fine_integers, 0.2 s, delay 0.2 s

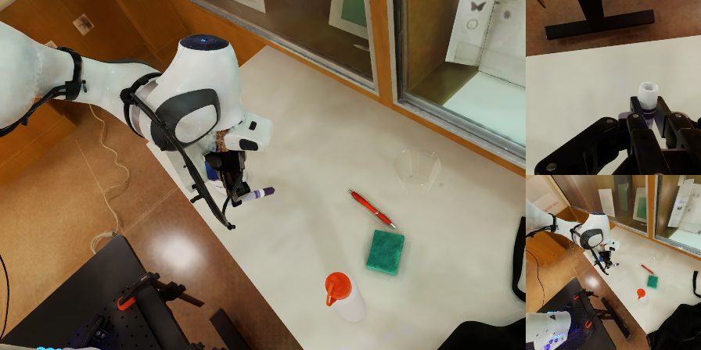R 464 39 151, -32 5 -95, 21 98 -1, 18. Camera 411 -416 730, 18 60 -78, 69 -64 -34
46399,3903,15113,-2933,-27944,-294,1782

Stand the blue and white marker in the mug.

48048,13512,21033,-2172,-23414,-960,0
